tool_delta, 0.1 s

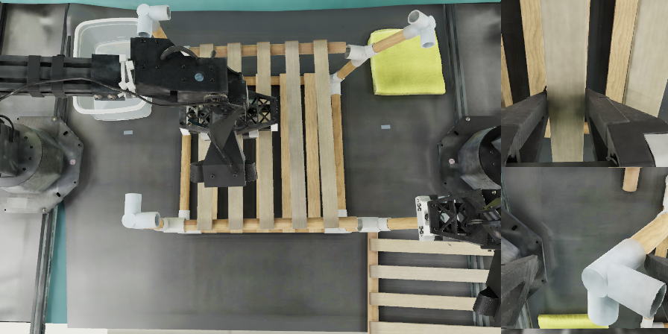R 290 598 37, 0 100 1, -100 0 0, 78. L -41 653 196, 5 100 -1, -100 5 -2, 21. Camera 811, -2 98 20, 100 2 0

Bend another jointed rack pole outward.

R500500500500500500501 L500502505496499501479
